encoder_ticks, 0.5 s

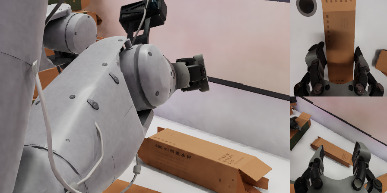R joints -109 -72 73 -132 -101 -3 25, 389 -106 223, 91 34 -25, 40 -86 30, 71. L joints 75 -95 -76 -94 97 26 -70, 469 172 59, 50 11 -86, 23 -97 0, 67. Camera -201 -559 452, 70 63 -34, 67 -74 0
802,1229,2874,546,895,2016,2330,71,2901,968,1186,983,3146,2342,1251,67

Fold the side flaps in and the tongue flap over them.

803,1230,2876,546,896,2016,2332,72,2900,967,1184,984,3146,2340,1254,99
